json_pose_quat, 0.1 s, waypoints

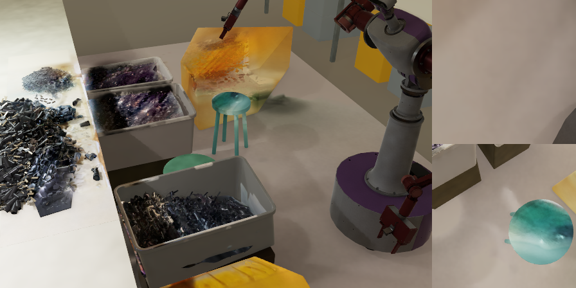R 662 -817 142, 37 -31 -88, -53 -84 7, 92. L 301 391 -466, 24 -1 -97, 1 -100 1, 92. Base. Camera 1509 1513 1077, -27 -78 -56, -95 32 0
{"right": {"position": [0.662, -0.817, 0.142], "rotation": [0.103, 0.933, -0.261, 0.226], "gripper": 0.092}, "left": {"position": [0.301, 0.391, -0.466], "rotation": [0.004, 0.993, 0.006, 0.121], "gripper": 0.092}, "base": [0.000, 0.000, 0.000]}

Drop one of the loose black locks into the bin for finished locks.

{"right": {"rotation": [0.107, 0.931, -0.266, 0.227]}, "left": {"position": [0.302, 0.390, -0.466], "rotation": [0.004, 0.993, 0.007, 0.120]}, "base": [0.008, -0.002, 0.011]}
